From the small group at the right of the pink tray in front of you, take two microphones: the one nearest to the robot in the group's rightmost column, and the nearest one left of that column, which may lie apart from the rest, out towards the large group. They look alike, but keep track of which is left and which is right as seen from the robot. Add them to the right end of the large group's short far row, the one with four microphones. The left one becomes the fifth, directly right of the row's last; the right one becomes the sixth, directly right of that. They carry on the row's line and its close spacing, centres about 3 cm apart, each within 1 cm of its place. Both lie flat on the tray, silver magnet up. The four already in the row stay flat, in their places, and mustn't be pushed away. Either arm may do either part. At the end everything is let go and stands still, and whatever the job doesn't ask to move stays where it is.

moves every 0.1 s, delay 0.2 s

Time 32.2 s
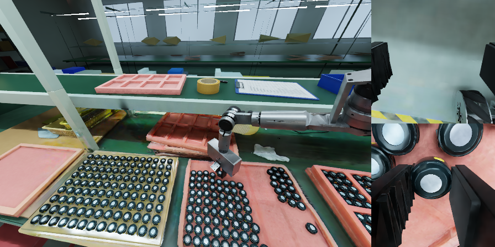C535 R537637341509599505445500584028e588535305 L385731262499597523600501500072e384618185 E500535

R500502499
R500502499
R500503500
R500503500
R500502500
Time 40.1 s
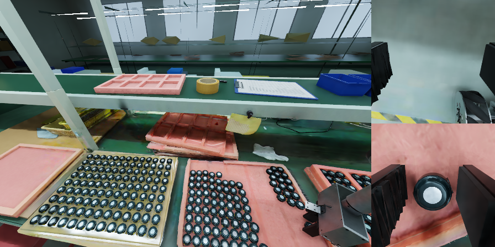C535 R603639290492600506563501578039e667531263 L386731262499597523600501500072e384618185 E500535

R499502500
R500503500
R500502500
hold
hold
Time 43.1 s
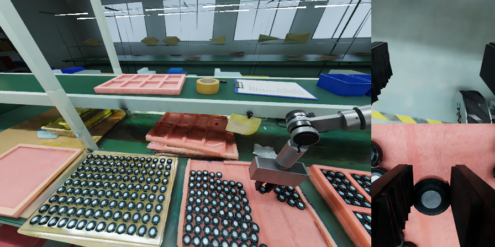C535 R570628320503599511596500471028e624514293 L385731262499597523600501500072e384618185 E500535

R462503532500536500500
R461504532500536500500
R468509523500528500500
R476513518500521500500
R488516509500511500500
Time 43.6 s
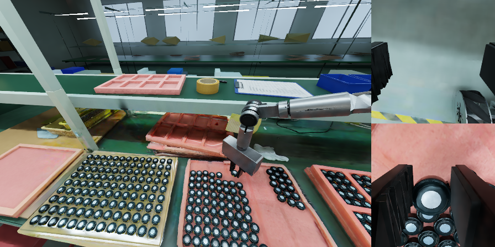C535 R550629338509599507555501416028e599521302 L385731262499597523600501500072e384618185 E500535

R496518501
R500511499
R500503499
hold
hold
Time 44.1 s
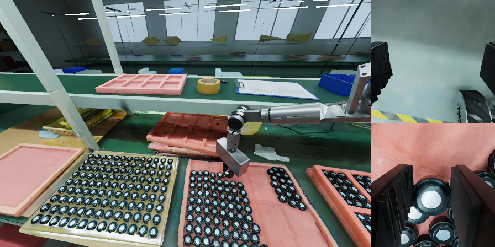C535 R546636340510599505543500410028e591528304 L385731262499597523600501500072e384618185 E500535

R500501499
R500502499
R501502499
R501502499
R501503499499500500500
R501503499
R501502499
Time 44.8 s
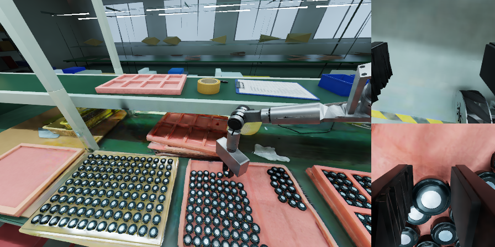C535 R546636341510599505543501409028e591528304 L385731262499597523600501500072e384618185 E500535

R500502499
R500503499
R500503500
R500502500
R501502499
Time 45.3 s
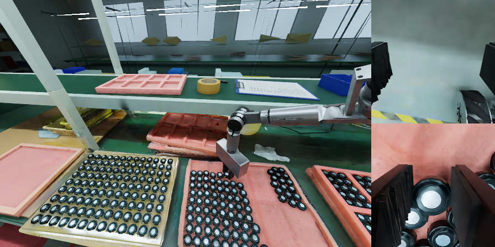C535 R546637340510599504543500410028e591529304 L385731262499597523600501500072e384618185 E500535

R501503499
R500503500
R500502500
R500503499
R500503499
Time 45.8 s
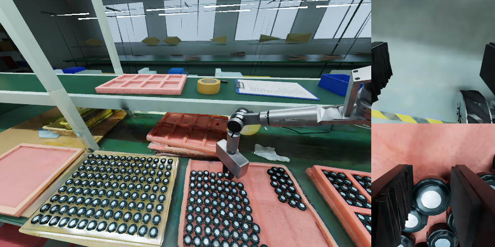C535 R546639340510599504543499410028e591529304 L385731262499597523600501500072e384618185 E500535

R500502500
R500502500
R501503499
R501503499
R500502500
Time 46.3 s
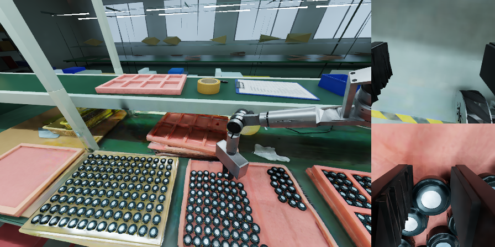C535 R546640340510599504543499410028e590530304 L385731262499597523600501500072e384618185 E500535

R500502500
R500503499
hold
R500500500
hold
R500500499
R500499499
hold
R500500499500500500514
hold
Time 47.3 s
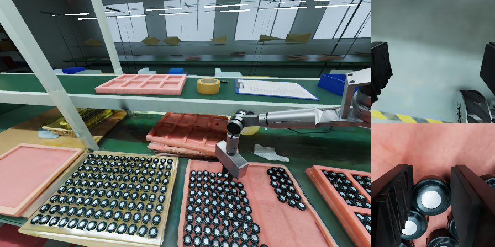C535 R546641340510599504543500410028e590531304 L385731262499597523600501500072e384618185 E500535

R500500500500500500493
R500500500500500500490
hold
hold
hold
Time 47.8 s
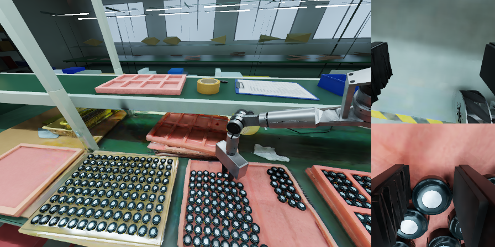C535 R546640340510599504542500409033e590530304 L385731262499597523600501500072e384618185 E500535

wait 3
R501494500
R500487499
R500481499
R501477499
R503473495
R505470492
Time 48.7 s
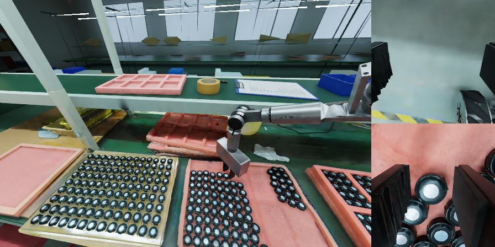C535 R546634340511599505543500410033e592526303 L385731262499597523600501500072e384618185 E500535

R512472484
R518475475
R522483470
R523491467
R519497473
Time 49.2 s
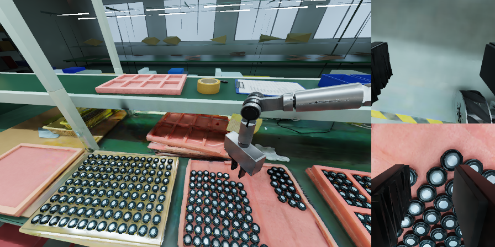C535 R552620330510599504543500410033e601515299 L385731262499597523600501500072e384618185 E500535

R515501482
R508501490
R502500498
hold
hold
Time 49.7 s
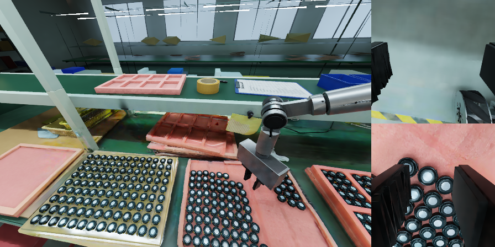C535 R560619319510599504543499410033e609509295 L385731262499597523600501500072e384618185 E500535

hold
hold
hold
hold
hold
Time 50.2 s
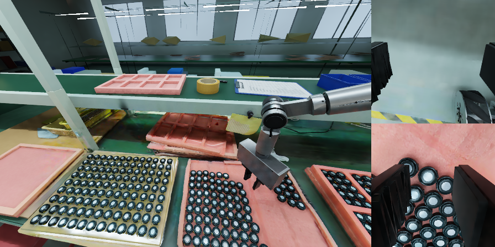C535 R560619319510599504543499410033e609509295 L385731262499597523600501500072e384618185 E500535

hold
hold
hold
hold
hold
